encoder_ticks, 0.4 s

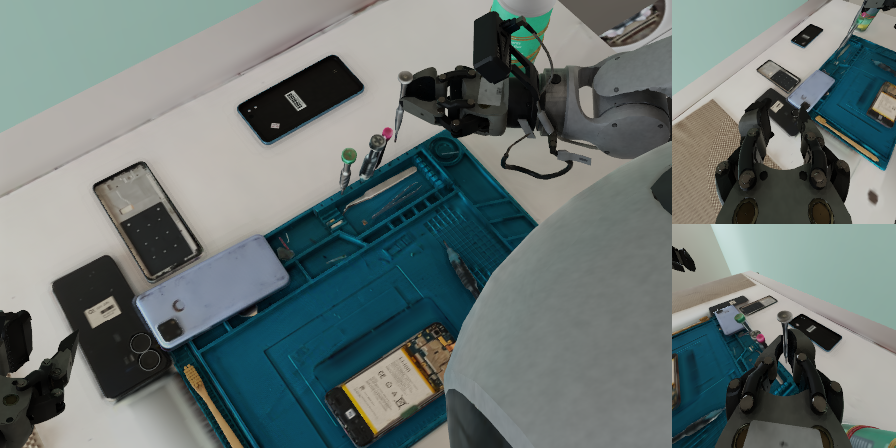R joints -36 -28 -5 -91 -32 -5 -35, 442 -157 129, 66 74 -11, 74 -67 -3, 5. L joints -1 -9 40 -96 32 -21 28, 399 302 159, 57 -70 -42, -77 -63 1, 34. Camera 29 236 858, 39 -28 -88, -58 -82 0
1636,1725,1989,1012,1687,1987,1651,5,2039,1942,2499,955,2418,1808,2371,34

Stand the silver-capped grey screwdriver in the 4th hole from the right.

1631,1700,1989,1041,1687,1986,1643,0,2039,1942,2499,955,2418,1808,2371,34
